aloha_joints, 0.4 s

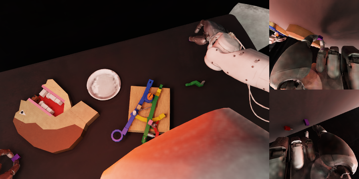R joints 52 -42 24 63 -86 -21 -36, 598 -373 54, 47 18 -86, -48 88 -7, 26, tips -53 -75 197, -49 -109 197, -28 -77 96, -8 -81 89, 9 -88 81. L joints 108 -82 -65 89 -66 -36 11, 380 426 40, 30 -40 -87, 87 49 8, 12, tips -49 82 191, -48 104 192, -29 79 95, -10 81 92, 9 87 82. Camera 186 62 801, 34 -14 -93, -37 -93 0
[1.879, -1.438, -1.134, 1.558, -1.154, -0.634, 0.199, 0.12, -0.049, 0.082, 0.191, -0.048, 0.104, 0.192, -0.029, 0.079, 0.095, -0.010, 0.081, 0.092, 0.009, 0.087, 0.082, 0.909, -0.738, 0.425, 1.106, -1.504, -0.359, -0.634, 0.28, -0.053, -0.075, 0.197, -0.049, -0.109, 0.197, -0.028, -0.077, 0.096, -0.008, -0.081, 0.089, 0.009, -0.088, 0.081]

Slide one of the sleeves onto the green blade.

[1.879, -1.438, -1.134, 1.558, -1.154, -0.634, 0.199, 0.00, -0.049, 0.082, 0.191, -0.048, 0.104, 0.192, -0.029, 0.079, 0.095, -0.010, 0.081, 0.092, 0.009, 0.087, 0.082, 0.953, -0.727, 0.388, 1.042, -1.538, -0.248, -0.548, 0.30, -0.053, -0.075, 0.197, -0.049, -0.109, 0.197, -0.028, -0.077, 0.096, -0.008, -0.081, 0.089, 0.009, -0.088, 0.081]
